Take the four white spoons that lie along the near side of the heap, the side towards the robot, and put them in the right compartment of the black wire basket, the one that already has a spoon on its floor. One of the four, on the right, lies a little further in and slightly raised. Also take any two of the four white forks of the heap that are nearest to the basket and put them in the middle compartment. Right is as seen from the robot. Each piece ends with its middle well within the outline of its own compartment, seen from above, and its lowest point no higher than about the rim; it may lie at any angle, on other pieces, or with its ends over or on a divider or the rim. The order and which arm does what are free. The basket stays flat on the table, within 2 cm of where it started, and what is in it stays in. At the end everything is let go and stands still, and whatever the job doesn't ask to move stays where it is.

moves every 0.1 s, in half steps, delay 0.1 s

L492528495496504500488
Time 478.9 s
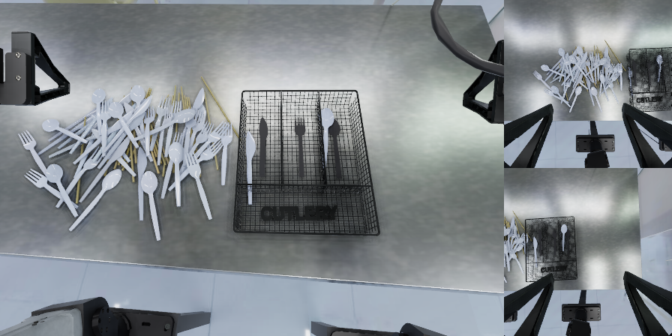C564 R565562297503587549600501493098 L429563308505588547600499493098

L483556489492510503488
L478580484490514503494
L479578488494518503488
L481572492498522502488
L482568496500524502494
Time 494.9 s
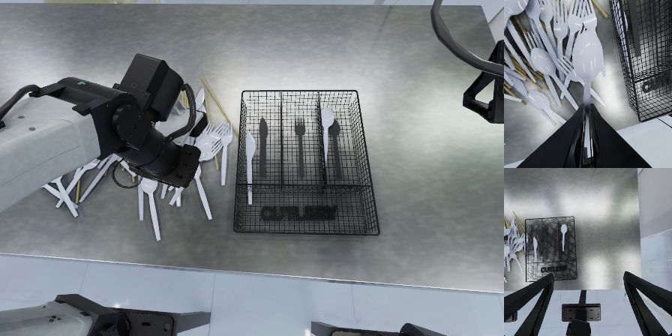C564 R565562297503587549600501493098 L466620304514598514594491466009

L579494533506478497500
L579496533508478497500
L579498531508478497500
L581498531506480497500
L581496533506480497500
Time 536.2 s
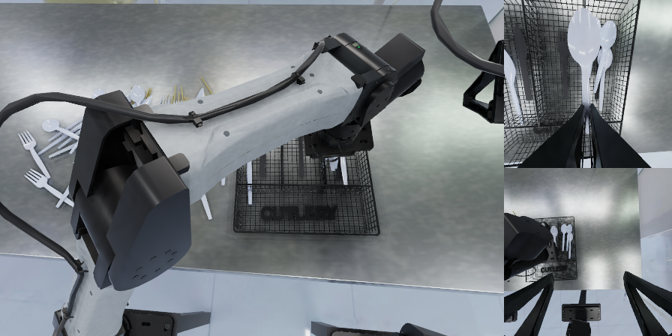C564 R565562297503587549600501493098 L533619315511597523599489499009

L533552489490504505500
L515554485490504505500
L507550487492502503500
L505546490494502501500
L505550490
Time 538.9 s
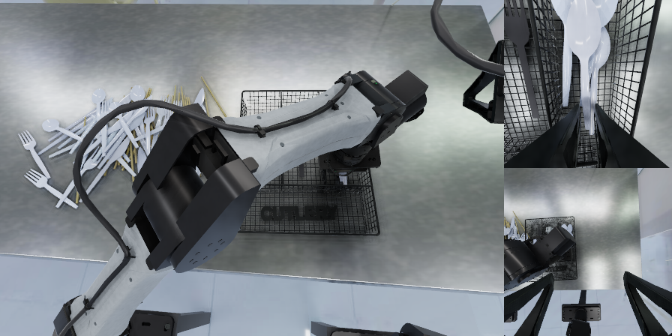C564 R565562297503587549600501493098 L539635314509598518600491497022

L484390499
L463398493
L424438479497498506500
L405448474499496506500
L398452483502494502500
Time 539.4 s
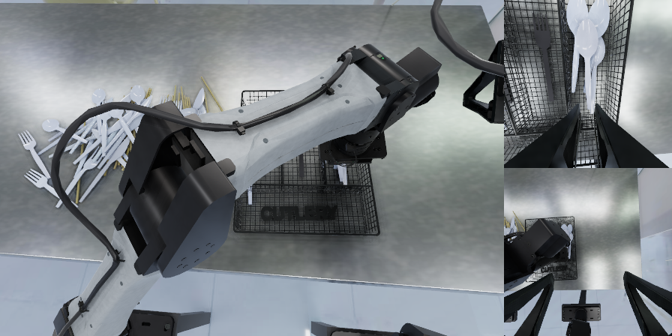C564 R565562297503587549600501493098 L535624312507598517600493497022

L407452496506494495500
L418456501509496493500
L422462501509496493500
L422466499509496493500
L420468499510496495500
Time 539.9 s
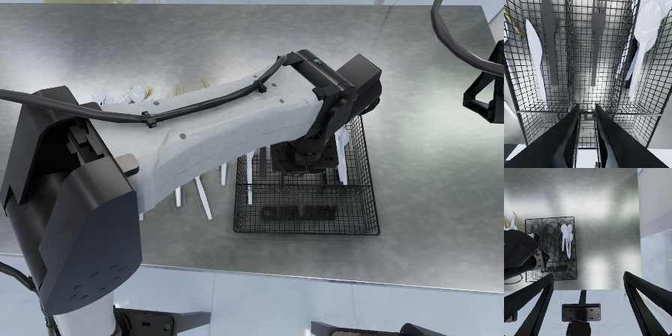C564 R565562297503587549600501493098 L514622307502599514600497503022

L418470499510498495500
L418470499510498495500
L415472497510498497500
L415474495510498497500
L415478495510498499500
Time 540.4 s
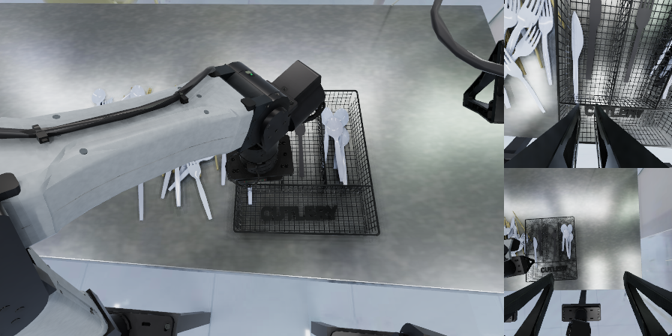C564 R565562297503587549600501493098 L496622304501599515600498507022

L415482495510498499500
L413484496510498499500
L413490496508498501500
L413494496508498501500
L415500495508500501500
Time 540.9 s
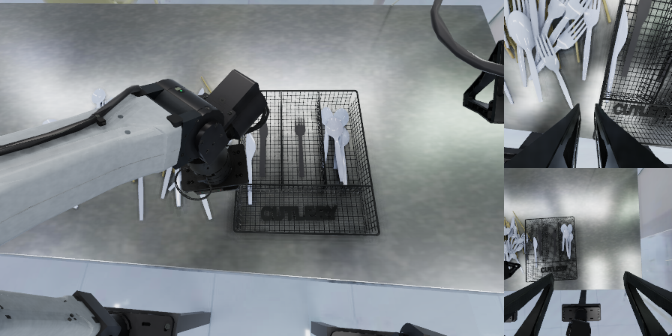C564 R565562297503587549600501493098 L478623300499599515599499511022

L419504493508500501500
L431504496510502501500
L446502501510502499500
L456500504510502499500
L464496505510502499500
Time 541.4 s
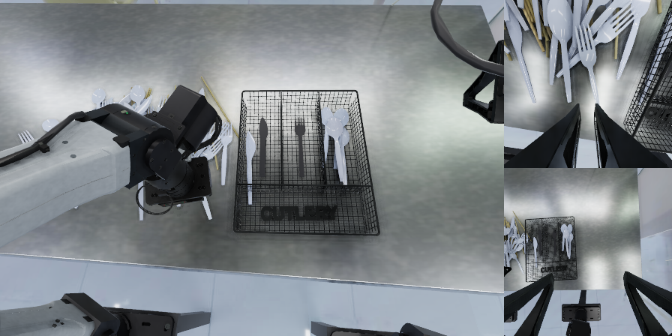C564 R565562297503587549600501493098 L464627297497599515599501514022

L472494504508504499500
L478492506508504499500
L480492506508502499500
L480492504508502499500
L480490504508502499500
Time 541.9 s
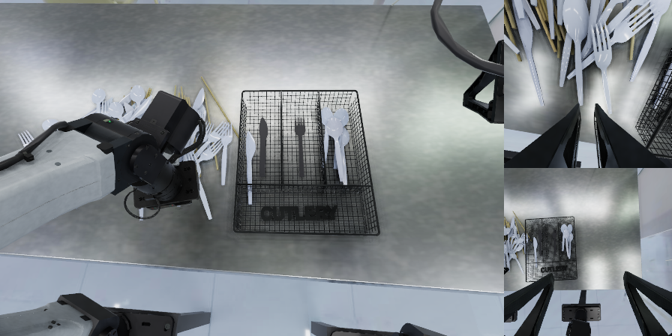C564 R565562297503587549600501493098 L459629297497599516599501514022

L480490504506500499500
L482492504506500499500
L486490505506502499500
L492490503506502499500
L497486506508502499500
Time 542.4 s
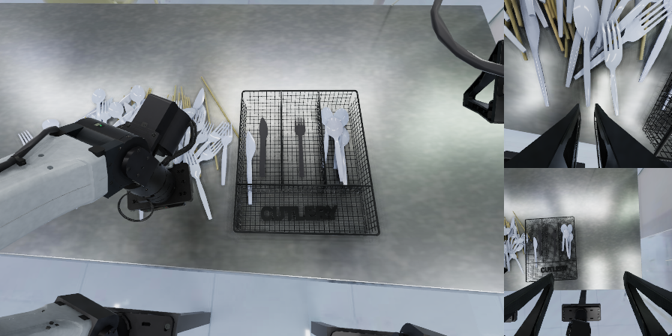C564 R565562297503587549600501493098 L456629296496599515599501515022

L497486506508502499500
L496486504508502499500
L496486504506502499500
L496488504
L496494502
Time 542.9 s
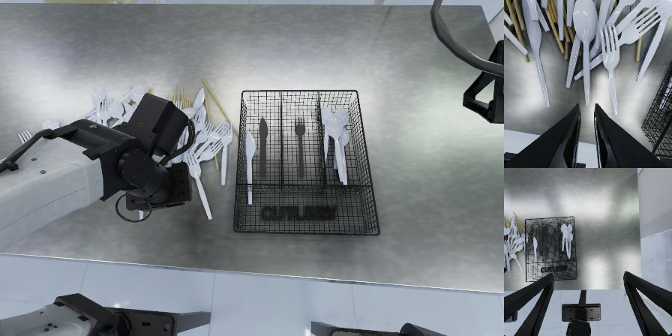C564 R565562297503587549600501493098 L456628297497598518599500514022

L496498502
L496498502
L496498502
hold
hold
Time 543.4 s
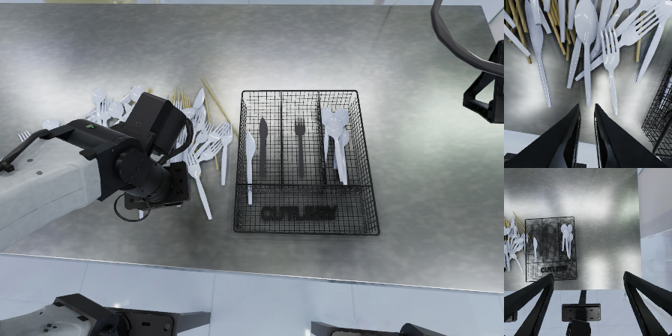C564 R565562297503587549600501493098 L455628297497598518599500514022

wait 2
L500528504
L499558508500498500500
L499560506
L498552504
L503532510
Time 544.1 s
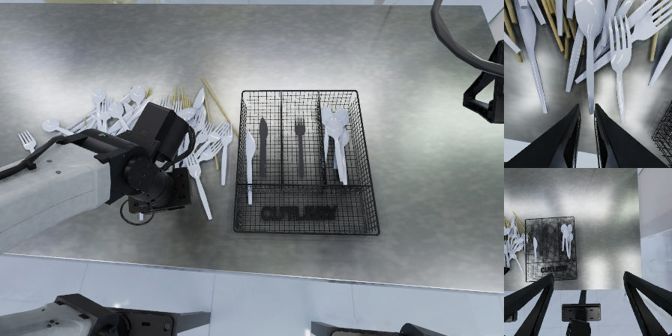C564 R565562297503587549600501493098 L455634297496598517599501514022

L505524510
L502526504
L502522500
L500518498
L500514498
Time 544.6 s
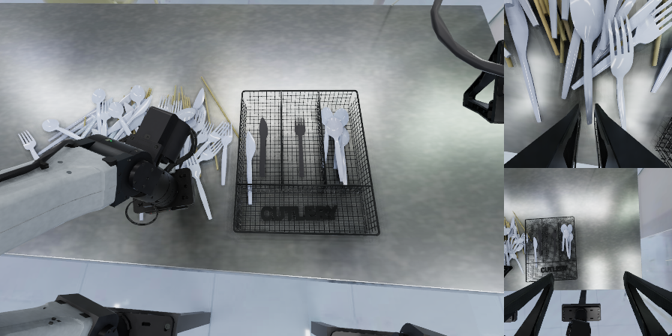C564 R565562297503587549600501493098 L455636298497598520599500515022

L500514496
L499514494
L499514494
L499512494498500500483
L500508498498500500484
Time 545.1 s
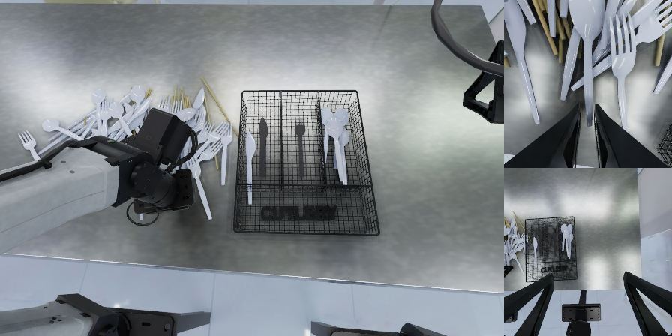C564 R565562297503587549600501493098 L455637298497598519599500515017

L500504500500500500493
L502500500
L502500500
hold
L500474498
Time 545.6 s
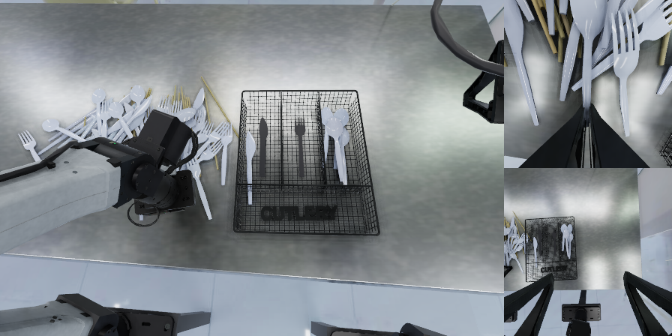C564 R565562297503587549600501493098 L455638298497598519599501515008

L502448500
L502404502
L505368506
L502396500
L495442486
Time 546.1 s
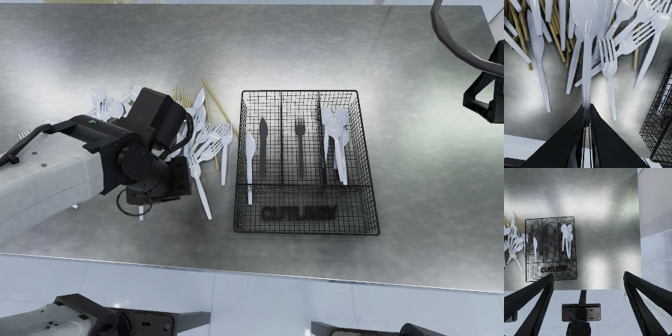C564 R565562297503587549600501493098 L456625301498598522599499515008

L490486475490500503500
L492496479490500503500
L497492490
L500492496
L502492500
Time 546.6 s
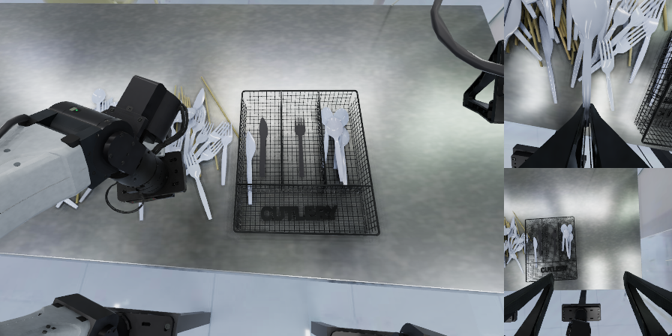C564 R565562297503587549600501493098 L455622298496598518599501515008

L502490504
L505492506
L505494506
L502496504
hold
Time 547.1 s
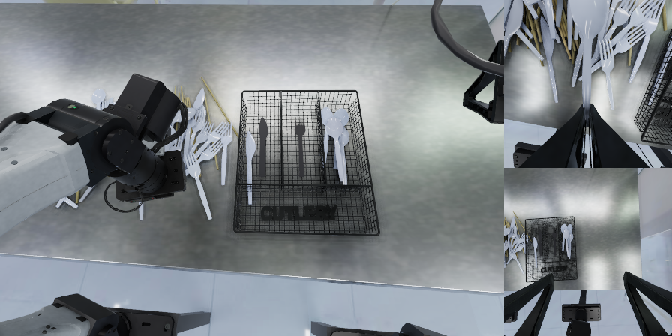C564 R565562297503587549600501493098 L455621298496598518599501515008

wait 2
L531498507502502498500
L559496513502504496500
L582498517502504496500
L590506518500502496500
L588510518500500496500
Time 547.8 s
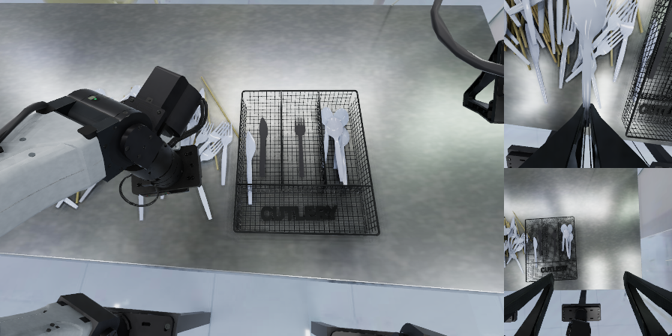C564 R565562297503587549600501493098 L464619300499598519599499510008

L588508520500498496500
L588506522500498496500
L588506522500498496500
L588508518500500496500
L588510516500500496500
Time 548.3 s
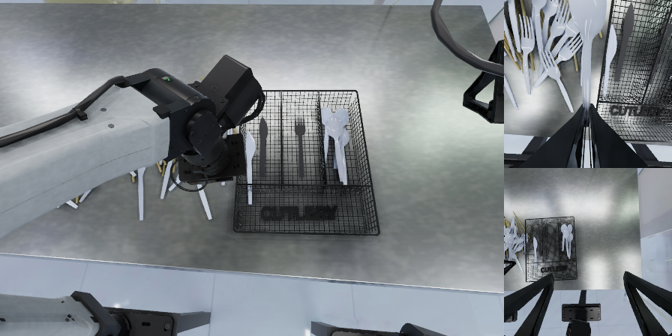C564 R565562297503587549600501493098 L482618305503598520600495507008

L588512514500500496500
L588514514498500496500
L588514514498502498500
L585514513496502498500
L583516511496502500500
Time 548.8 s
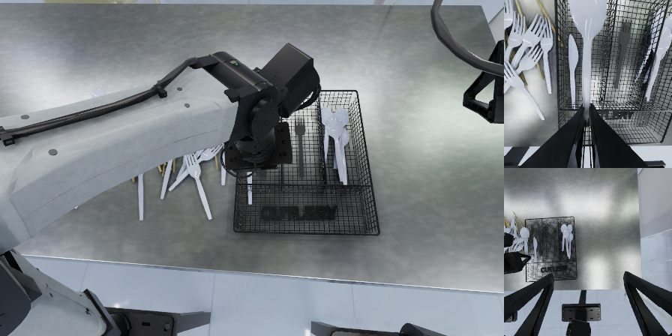C564 R565562297503587549600501493098 L501618309508597522600491503008

L583518509496502500500
L583520507496502500500
L581520505494502501500
L581522505494504503500
L581524507494504503500
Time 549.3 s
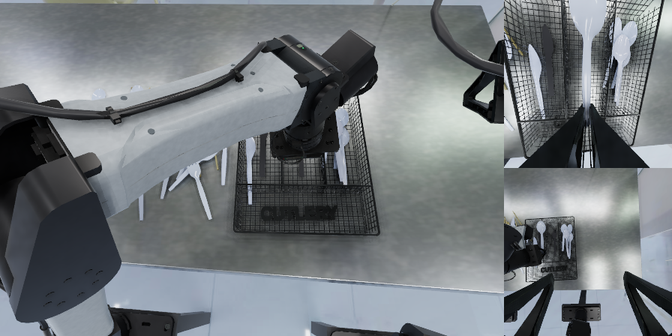C564 R565562297503587549600501493098 L520616314513597522599487500008

L581526505494504503500
L574540501494504505500
L564550500492502505500
L542552496493500507500
L521562492493500509500
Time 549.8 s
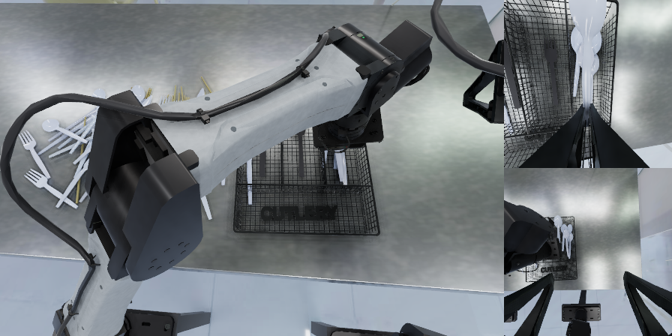C564 R565562297503587549600501493098 L537617317517596523599483496008

L507564489495498508500
L505564492495500507500
L507566491497500506500
L505570492497500506500
L505570492497500506500
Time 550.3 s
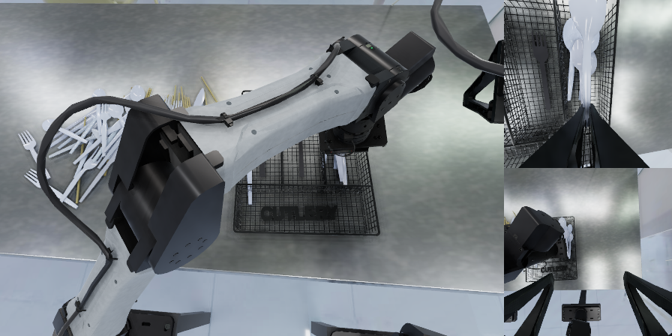C564 R565562297503587549600501493098 L539622318516596521599484497008

L505566492497500506500
L505562493496498504500
L503558492497498506500
L501556490497500506500
L501554490497500506500
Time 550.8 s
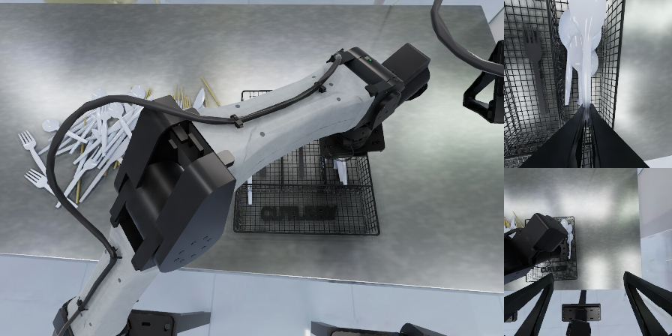C564 R565562297503587549600501493098 L540626318516596521599484497008

L499552490497500506515
L499548490497500506515
L499548490497500506511
L497546488495500507500
L497546488495500508500
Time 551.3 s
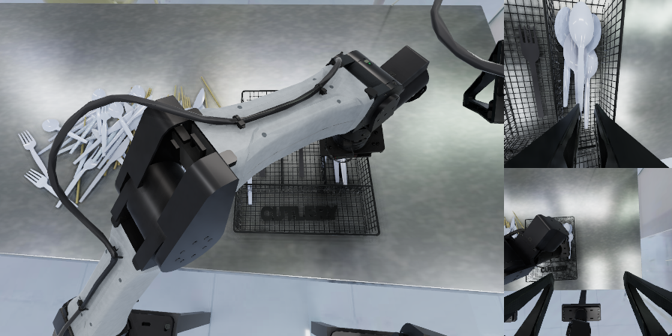C564 R565562297503587549600501493098 L540627318517596522599483497022

L497540488495500507500
L497526492
L500508498
L502494504
L502494504
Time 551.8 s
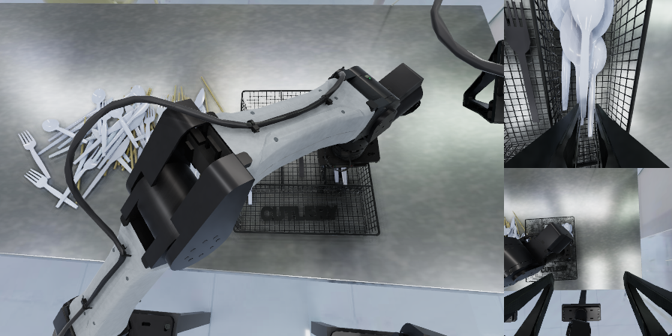C564 R565562297503587549600501493098 L539634316513597519599487497022

L500494504
L500494502
L500494502
L500494502
L500494502
L502494502
L502494500
L502494500
L502494502
L502494500
L502494502
L500496500
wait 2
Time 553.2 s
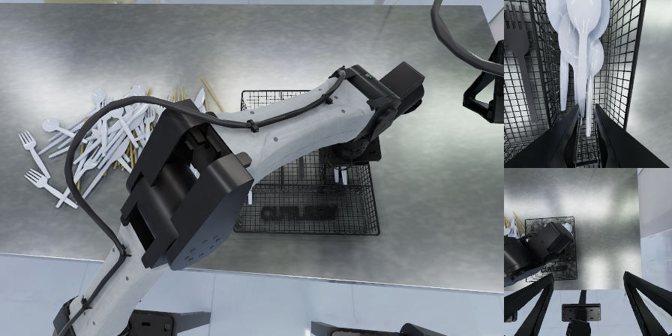C564 R565562297503587549600501493098 L540633316514597519599486497022

hold
L498454498
L498410498
L480398496502498502500
L455414486
L415458473495494510500
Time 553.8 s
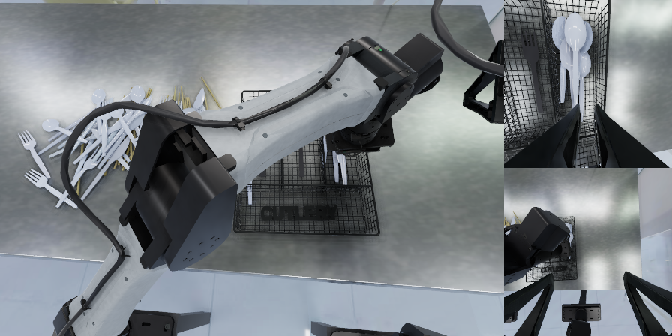C564 R565562297503587549600501493098 L542621317517596521598483497022

L399478473495490510500
L396486481499486508500
L403488489503484506500
L411488494506484501500
L413490496508486501500
